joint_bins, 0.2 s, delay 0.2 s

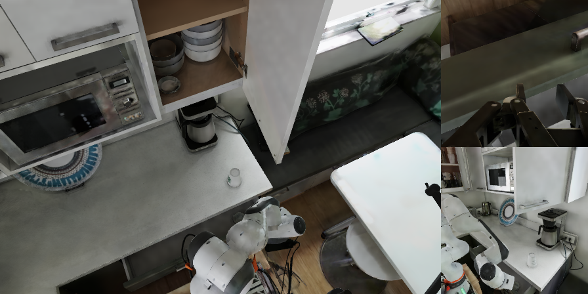R joints -85 -12 18 -158 45 132 -89, 217 -287 -2, 43 24 -87, 17 92 34, 39. Camera -164 77 1529, 48 -22 -85, -41 -91 0

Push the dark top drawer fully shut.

130 160 131 140 141 134 120 0
